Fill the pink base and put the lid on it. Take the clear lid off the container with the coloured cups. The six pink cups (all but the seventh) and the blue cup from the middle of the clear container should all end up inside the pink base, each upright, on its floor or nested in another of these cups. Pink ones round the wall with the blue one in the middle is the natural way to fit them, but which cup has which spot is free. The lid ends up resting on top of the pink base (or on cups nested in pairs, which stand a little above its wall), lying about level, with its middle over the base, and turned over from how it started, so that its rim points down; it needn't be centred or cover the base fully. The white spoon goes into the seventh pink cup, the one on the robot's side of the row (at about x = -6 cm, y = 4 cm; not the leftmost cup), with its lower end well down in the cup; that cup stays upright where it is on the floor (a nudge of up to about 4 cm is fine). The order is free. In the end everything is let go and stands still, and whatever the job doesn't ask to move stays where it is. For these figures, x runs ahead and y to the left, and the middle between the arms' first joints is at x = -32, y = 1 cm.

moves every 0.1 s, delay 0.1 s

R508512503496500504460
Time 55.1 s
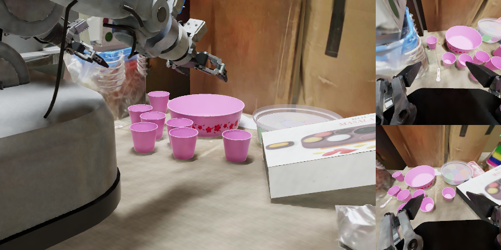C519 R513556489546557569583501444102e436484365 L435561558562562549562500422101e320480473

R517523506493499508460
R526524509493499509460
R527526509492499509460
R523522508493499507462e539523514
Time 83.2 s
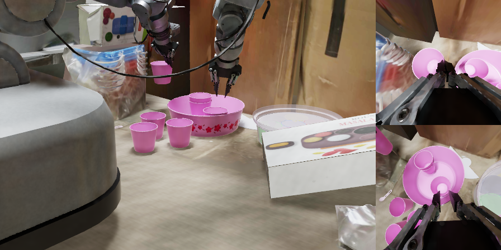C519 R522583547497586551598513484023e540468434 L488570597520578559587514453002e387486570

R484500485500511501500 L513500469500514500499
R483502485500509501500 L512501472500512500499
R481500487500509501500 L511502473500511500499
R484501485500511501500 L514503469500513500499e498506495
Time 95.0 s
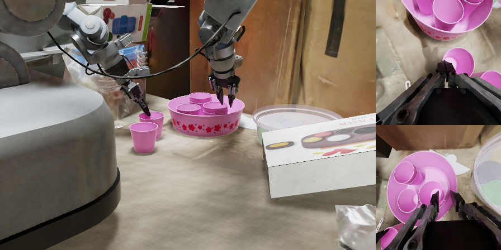C519 R530591552515586549586514450029e531482435 L470599552550586511543486411002e359484567

R501487501 L500469501
R501489502 L504474500
R504489502500501498500 L505474498
R506488500499502497500 L502469499499499500499
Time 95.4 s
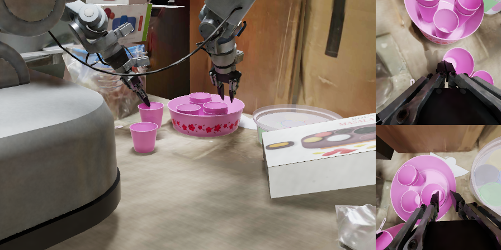C519 R531587552516586549586513450029e532481435 L470591553550586511543487411002e357481568

R508485502499503497500 L505461501
R513488502499504495500 L514464504500493499499e497502498
R516492503499504493500 L520469510500487499499e506512494
R510496503500503496500 L519479504499490498499
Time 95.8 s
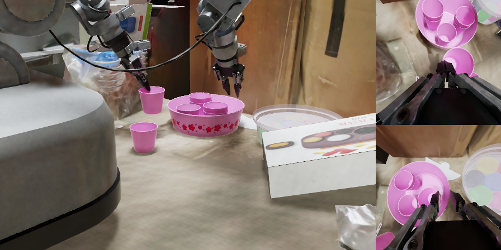C519 R537582552525585546583505445029e532480436 L473577556547587516552487416002e356480569

R513499503500503495500 L519490508500489498499
R521501501499505493500 L521498512500484500499
R524505502498505493500 L526501514499482500499
R525507502498504494500 L525503516500483499499
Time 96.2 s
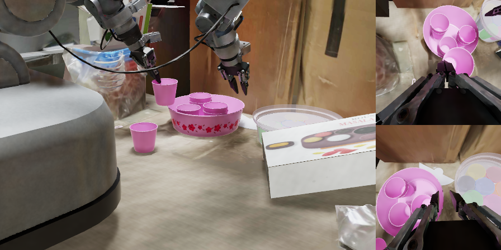C519 R544582553534583543580498440029e531481438 L481575560544586525568487428002e363486566

R518505501499503496500 L515502512500489499499
R514505500500502498500e495506502 L512503509500491500499
R512507501500501498500e495506502 L513503511500490500499
R511509500 L515502508499491499499e517515488
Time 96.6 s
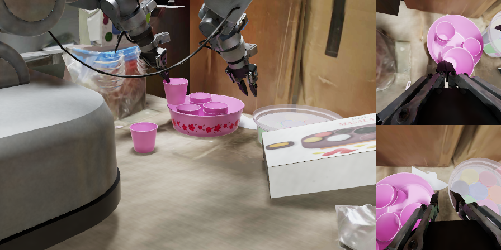C519 R551584554540582542578494438029e530483441 L488576564540586532578486439002e370492563

R508507500 L510502508500492500499e512512489
R507505500 L508503506500493500499
R506504501 L508502505500494500499
R505504501 L506502506500495500499
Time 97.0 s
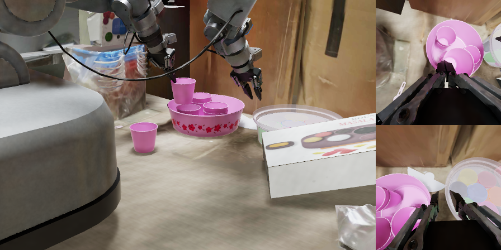C519 R554587554540582541578494437029e529483442 L491576567536586536584487447002e376496559

R505504501500501499500 L507501505500495499499
R506504501 L506501504500495500499
R503503501 L506501503500496500499
R502502500 L504500502
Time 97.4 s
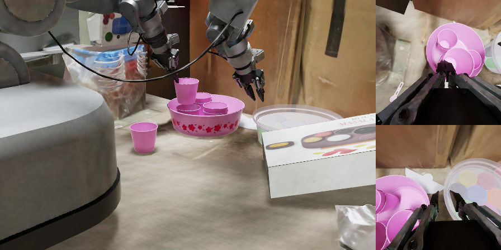C519 R556588554541582541577493437029e529484443 L493577568534586538587487452002e379498558

L501501502
hold
hold
hold
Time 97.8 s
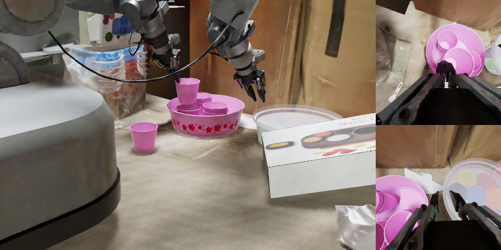C519 R556588554541581541577493437029e529484443 L493577569534586538587487453002e380498558

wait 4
L500511500
L500519501
L497523501
L497515500
L498512500
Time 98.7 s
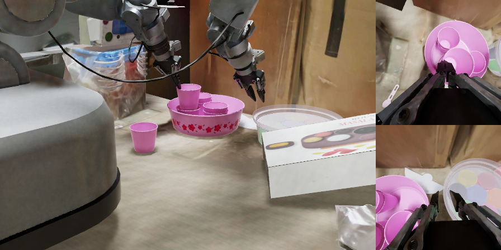C519 R556588554541581541577493437029e529484443 L494583569534586538587486453002e380499557

L499512499
L498512499
L497511499
L498509500
